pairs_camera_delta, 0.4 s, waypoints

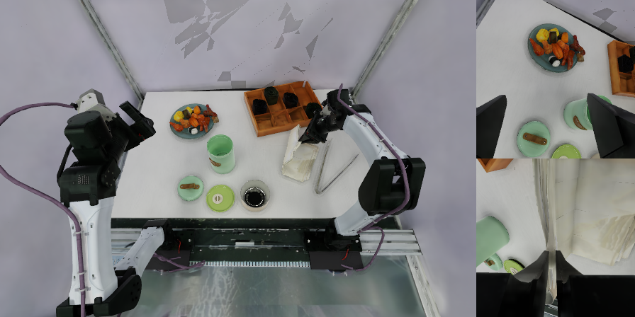R 255 -77 837, -31 8 95, 83 50 23, 9. L -297 -89 612, -15 -62 77, 89 -42 -16, 85. Camera 850, -3 -49 -87

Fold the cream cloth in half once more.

R: position x=+67 y=+47 z=+23 rotation rx=+4.7 ry=-13.1 rz=+1.8 grip=-9 | L: position x=+0 y=+0 z=+0
